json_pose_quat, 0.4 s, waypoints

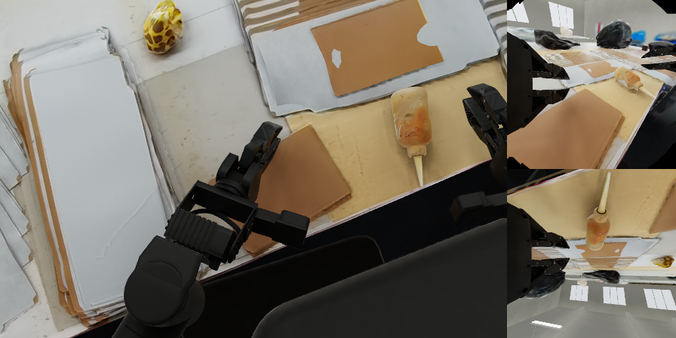R 314 -357 100, 91 1 -41, 41 0 91, 25. L 346 -27 56, 58 -58 -57, -53 25 -81, 24. Camera 158 56 857, 17 -5 -98, -26 -97 0
{"right": {"position": [0.314, -0.357, 0.100], "rotation": [0.381, 0.592, 0.595, 0.388], "gripper": 0.025}, "left": {"position": [0.346, -0.027, 0.056], "rotation": [0.135, -0.419, 0.779, -0.446], "gripper": 0.024}}

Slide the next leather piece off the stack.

{"right": {"position": [0.252, -0.278, 0.114], "rotation": [0.386, 0.541, 0.601, 0.444]}, "left": {"position": [0.331, -0.011, 0.081], "rotation": [0.049, -0.527, 0.740, -0.416], "gripper": 0.025}}
